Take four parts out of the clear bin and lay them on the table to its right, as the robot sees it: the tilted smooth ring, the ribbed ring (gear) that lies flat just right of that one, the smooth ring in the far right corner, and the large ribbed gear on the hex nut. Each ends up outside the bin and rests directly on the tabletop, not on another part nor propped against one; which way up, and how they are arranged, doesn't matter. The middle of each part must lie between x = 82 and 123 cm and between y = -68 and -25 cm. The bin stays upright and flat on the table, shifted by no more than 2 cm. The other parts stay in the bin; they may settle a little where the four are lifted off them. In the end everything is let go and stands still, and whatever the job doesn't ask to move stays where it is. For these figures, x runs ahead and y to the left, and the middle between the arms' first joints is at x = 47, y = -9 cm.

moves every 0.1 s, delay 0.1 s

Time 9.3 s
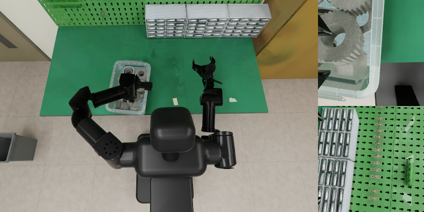C572 R567737418484499599598493516107e571751277 L451778354492598480498480402056e402698309

L499511497
L499509497
L499510498
L499510498
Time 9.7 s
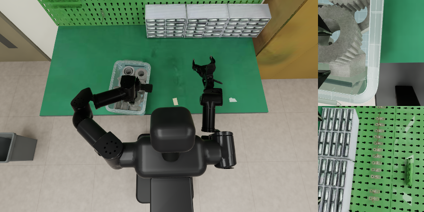C572 R567737418484499599598493516107e571751277 L450782353492598480498480402056e403699309

L500507498
L500506499
L499507499
L499508498
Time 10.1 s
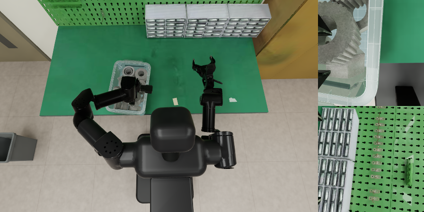C572 R567737418484499599598493516107e571751277 L450784352492598480498480402056e403701309

L500508498
L500505499499501500460
L500502500499501500460
L499501500500500500471
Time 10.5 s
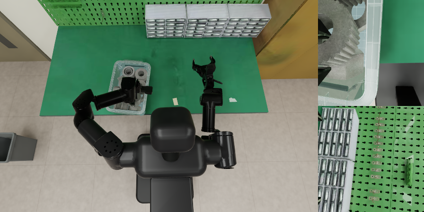C572 R567737418484499599598493516107e571751277 L450787352492598479498479402041e403702308

L500501501501500500481
L500501501501500500481
L500501501500500500481
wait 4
R501502498498499499460 L498486501
